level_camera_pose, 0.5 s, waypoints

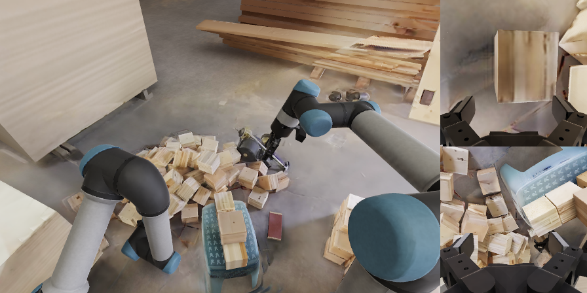R 165 651 615, -36 93 -7, -29 -18 -94, 85. L -330 1117 487, -14 98 16, -25 -19 95, 85. Camera 1226, -2 71 71, 100 2 0
R541663404464593493471482406085 L417779372486598516475481595085

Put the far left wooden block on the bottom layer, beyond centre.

R541663404465593493471482406085 L407779375499600500475500597085
